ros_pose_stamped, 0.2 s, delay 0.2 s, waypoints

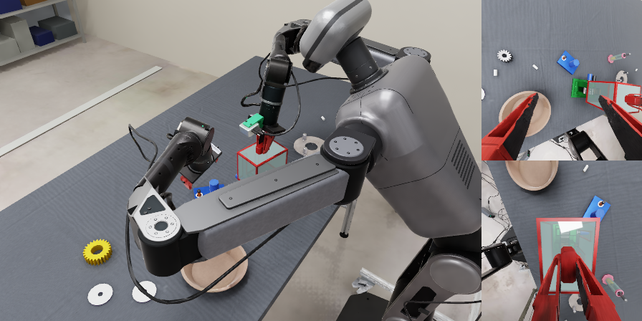R 299 11 231, 7 24 -97, 96 -30 0, 20. L 363 218 251, 31 -42 -85, -20 -91 37, 90. Camera -140 808 906, 42 -66 -63, -84 -54 0
right_pose: {position: {x: 0.2987, y: 0.0111, z: 0.2308}, orientation: {x: -0.799, y: -0.589, z: -0.099, w: 0.076}}
right_gripper: {position: 0.0201}
left_pose: {position: {x: 0.3627, y: 0.2179, z: 0.2507}, orientation: {x: 0.961, y: -0.064, z: 0.177, w: 0.204}}
left_gripper: {position: 0.0900}

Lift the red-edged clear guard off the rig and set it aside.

right_pose: {position: {x: 0.2987, y: 0.0119, z: 0.2433}, orientation: {x: -0.799, y: -0.587, z: -0.107, w: 0.076}}
right_gripper: {position: 0.0000}
left_pose: {position: {x: 0.3628, y: 0.2179, z: 0.2506}, orientation: {x: 0.960, y: -0.066, z: 0.179, w: 0.204}}
